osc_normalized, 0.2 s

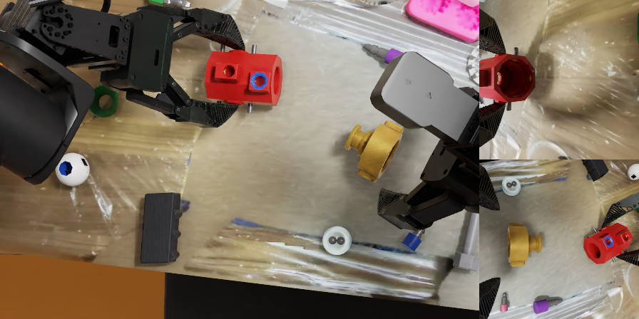R 220 -164 53, 8 49 -87, 87 -47 -18, 82. L 312 15 29, -6 -58 -81, 100 -10 0, 62. Camera 146 -210 901, 8 25 -96, 2 -97 -25

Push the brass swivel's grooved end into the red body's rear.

[0.006, 0.007, 0.000, 0.000, 0.000, 0.000, -0.74, 0.000, 0.000, 0.000, 0.000, 0.000, 0.000, 0.56]
